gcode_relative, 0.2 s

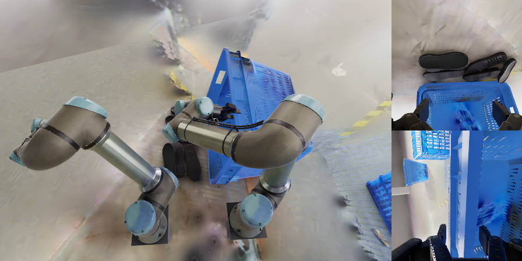R 473 -214 567, 18 -87 -46, 1 47 -88, 49. L 460 500 418, 15 -71 -69, 99 9 12, 87. Camera -154 12 1458, 52 -2 -85, -5 -100 -1

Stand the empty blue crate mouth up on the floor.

T1 G91 G1 X3.5 Y-18.3 Z-6.7 A0.0 B0.0 C0.0 S49.0
T2 G91 G1 X0.0 Y0.0 Z0.0 A0.0 B0.0 C0.0 S87.2
